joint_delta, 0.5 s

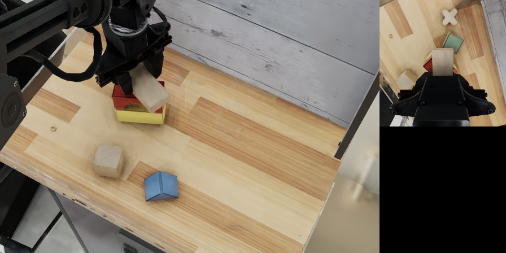R joints 8 10 20 1 59 -60, 310 42 88, 0 -1 -100, 92 -40 1, 29. Camera 16 -177 611, 44 22 -87, 46 -89 0

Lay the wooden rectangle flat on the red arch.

R502519501498490503489
